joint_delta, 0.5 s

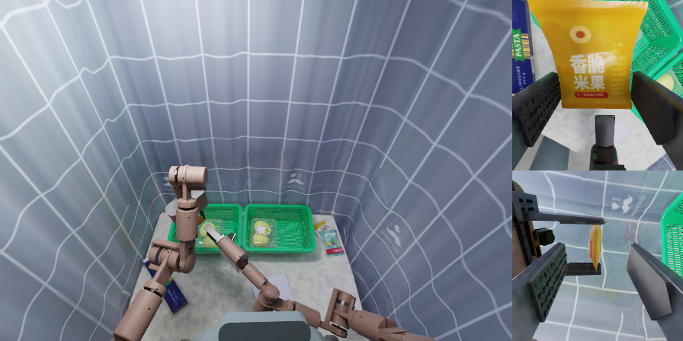R joints -63 102 24 -87 135 -29 -39, 483 170 302, 71 70 8, 17 -6 -98, 52. L joints 0 111 77 55 -161 134 -50, 522 224 311, 15 -4 -99, 69 -71 14, 61. Camera -84 30 1229, 69 -4 -72, -3 -100 3

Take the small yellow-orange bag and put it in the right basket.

R543532507598444538592499 L500500500500500500500498
